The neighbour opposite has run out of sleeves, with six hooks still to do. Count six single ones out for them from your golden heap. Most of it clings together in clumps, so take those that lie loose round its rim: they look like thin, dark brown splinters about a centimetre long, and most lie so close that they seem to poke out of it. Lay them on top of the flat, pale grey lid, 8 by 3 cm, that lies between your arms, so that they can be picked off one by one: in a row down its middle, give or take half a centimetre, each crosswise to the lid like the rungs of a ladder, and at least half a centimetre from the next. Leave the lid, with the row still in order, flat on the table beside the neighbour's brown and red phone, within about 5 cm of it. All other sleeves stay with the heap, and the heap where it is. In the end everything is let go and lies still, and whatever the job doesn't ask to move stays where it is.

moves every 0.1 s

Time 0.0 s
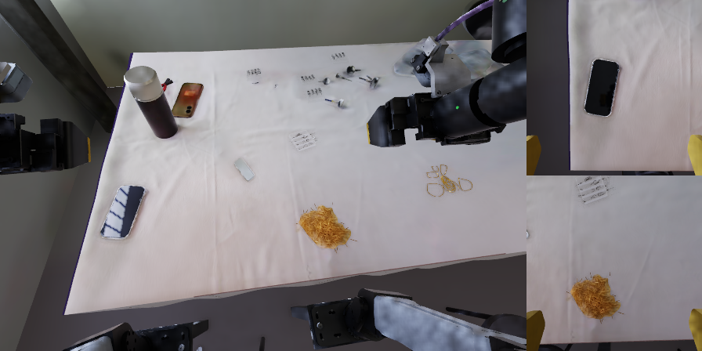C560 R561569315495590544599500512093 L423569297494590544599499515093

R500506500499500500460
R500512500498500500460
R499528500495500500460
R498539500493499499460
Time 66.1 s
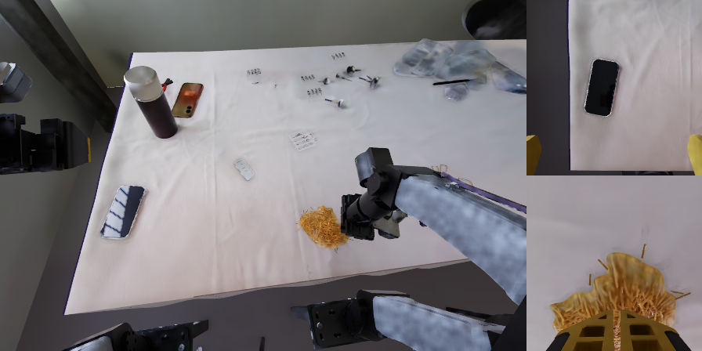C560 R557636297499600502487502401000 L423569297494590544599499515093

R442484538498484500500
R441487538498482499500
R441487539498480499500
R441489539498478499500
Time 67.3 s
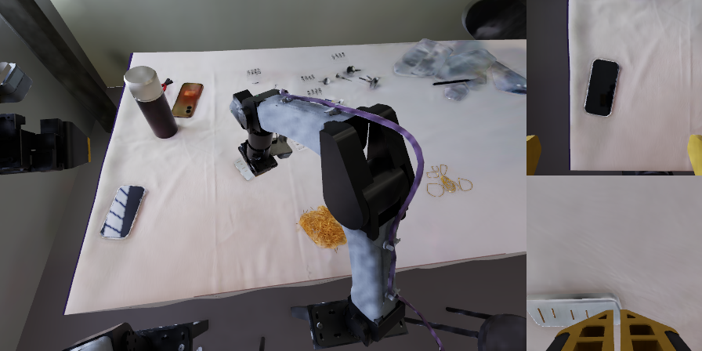C560 R501638336497600503552504415000 L423569297494590544599499515093

R479504507496492497500
R490503499495495497500
R495502496496497497500
R498498494496498497500
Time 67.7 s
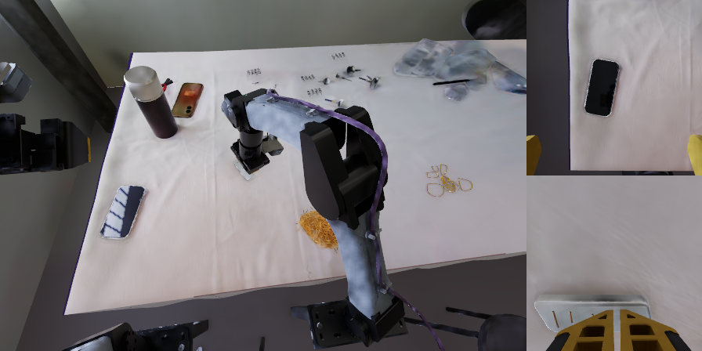C560 R496641339498600502557502418000 L423569297494590544599499515093

R498495494497498498500
R497494495498498498500
R498494495498498498500
R498494495498498498500
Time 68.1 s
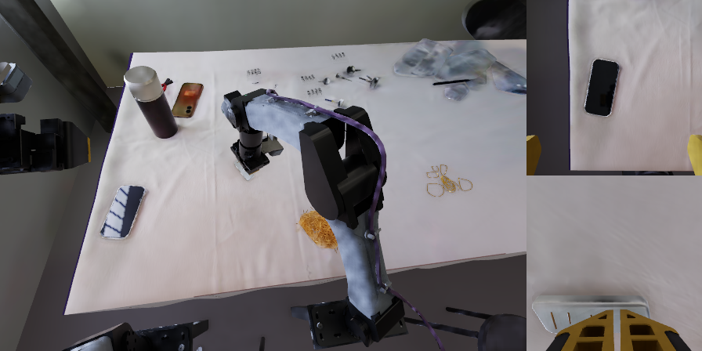C560 R496641339499600501557502418000 L423569297494590544599499515093

R498494495498498498500
R498495495498498498500
R500497496
R502500497
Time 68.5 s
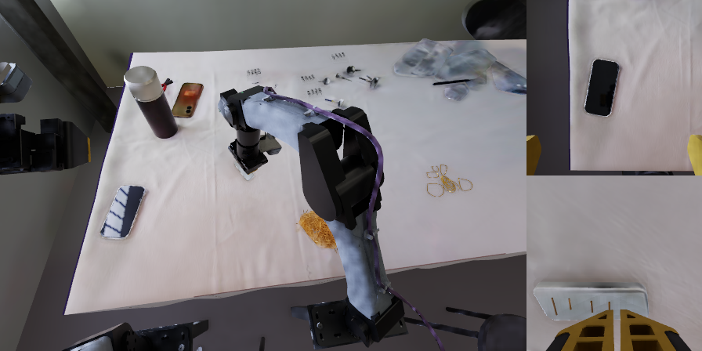C560 R494640338499600500558500419000 L423569297494590544599499515093

R503501499
hold
hold
R500499502
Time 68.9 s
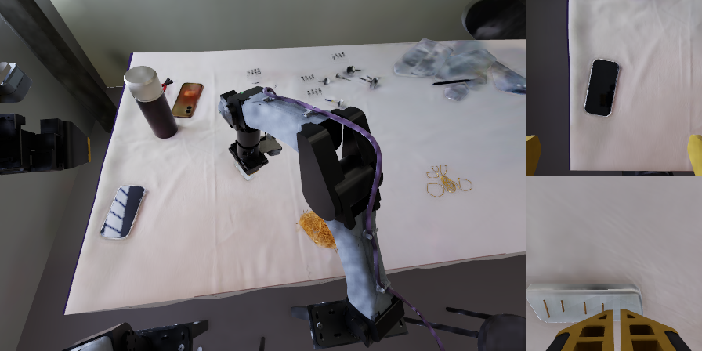C560 R495640337500600499559499419000 L423569297494590544599499515093

R500499502
R500500502
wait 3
R499492503502501502514
R498484504504501503508
R504479500504502503505
R511475495504502503500
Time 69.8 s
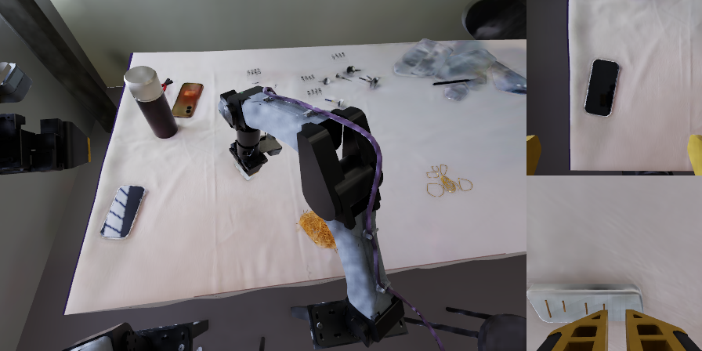C560 R495640337501600499559499419007 L423569297494590544599499515093

R529473482503508502500
R543472471504514502500
R556475466505521503500
R560479467506526503500
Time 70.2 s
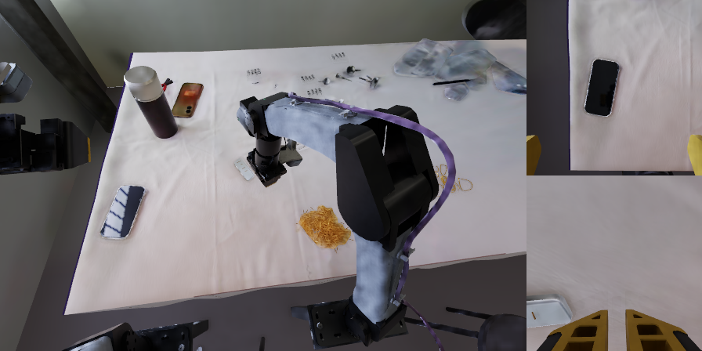C560 R510635325503600495549495413007 L423569297494590544599499515093

R560486468507530503500
R558491467507531503500
R558495465506532502500
R558497465506532502500
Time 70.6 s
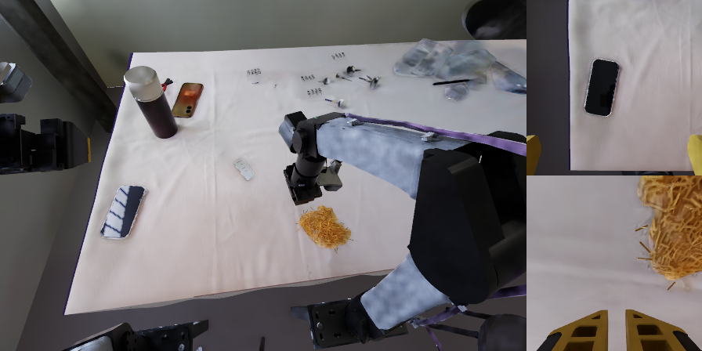C560 R531634312502600495522495403007 L423569297494590544599499515093

R558499465506532502500
R559502463506531502500
R555505464505528501500
R552508465505525501500
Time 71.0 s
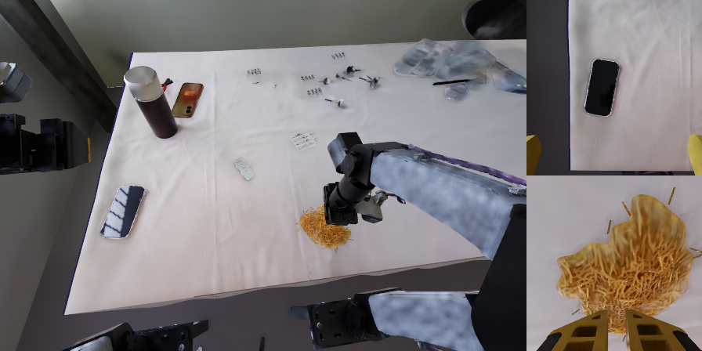C560 R552635299501600496490496401007 L423569297494590544599499515093

R545510470505520501500
R540512473505516501500
R529513480505509500500
R522515486505503500500
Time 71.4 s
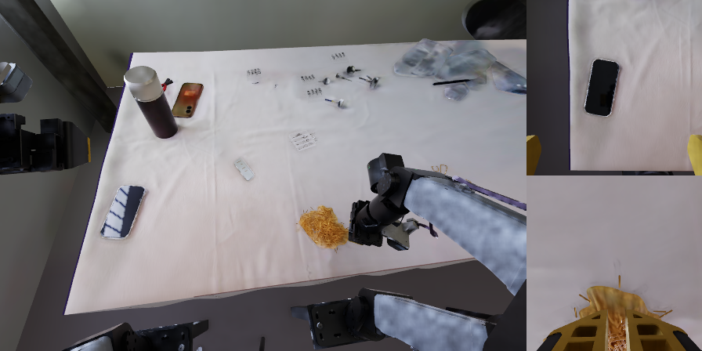C560 R565638291500600495471495404007 L423569297494590544599499515093

R512513493505499500500
R507510498506498500500
R503506501506498500500
R501504501505499500500
